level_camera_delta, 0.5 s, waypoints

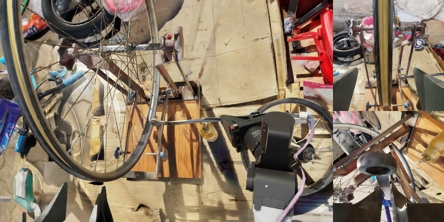R -41 690 127, -36 64 68, 2 73 -68, 12. L -312 467 -43, 7 -17 98, 100 1 -7, 84. Camera 958, -28 94 22, 96 28 0

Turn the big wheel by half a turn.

R489520498496502498488 L497578493496498503501
